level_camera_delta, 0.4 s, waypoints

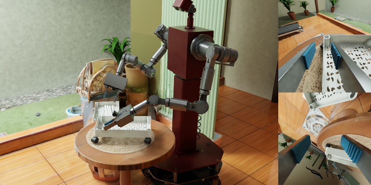R -197 724 1867, -33 84 -43, 94 29 -17, 66. L -179 741 1490, -86 51 -1, 0 2 100, 34. Camera 847, 0 34 94, 100 0 0

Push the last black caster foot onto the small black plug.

R500500500500500500499 L500480500499500501499
